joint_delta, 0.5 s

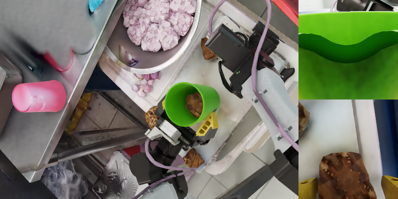R joints 26 108 67 -23 0 1, 386 -43 39, 39 19 -90, 42 -91 -1, 73. L joints 0 91 9 80 54 1, 289 94 143, 58 -81 -2, -81 -58 1, 88. Camera 212 -288 960, 14 52 -85, -31 -79 -53

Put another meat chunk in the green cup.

R501501500500500500443 L500500500500500500459
